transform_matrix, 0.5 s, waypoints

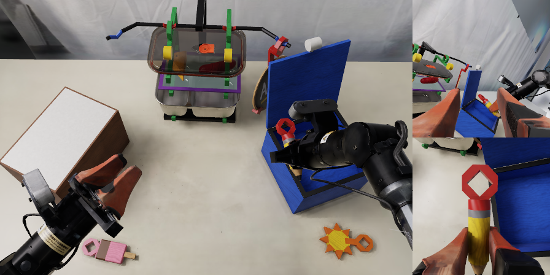R 314 -198 207, 37 26 -89, 22 -96 -19, 24. L 221 107 339, 73 -66 18, -66 -59 47, 44. Camera -20 -20 849, 50 0 -86, 1 -100 0
right matrix: 0.904 0.217 0.368 0.314 0.124 -0.958 0.260 -0.198 0.409 -0.189 -0.893 0.207; gripper: 0.024
left matrix: 0.206 -0.656 0.726 0.221 0.461 -0.589 -0.664 0.107 0.863 0.472 0.181 0.339; gripper: 0.044

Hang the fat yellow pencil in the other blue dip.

right matrix: 0.662 0.631 0.404 0.266 0.336 -0.732 0.593 -0.102 0.670 -0.256 -0.697 0.279; gripper: 0.011
left matrix: 0.352 -0.776 0.523 0.200 0.552 -0.279 -0.786 0.057 0.756 0.565 0.331 0.352
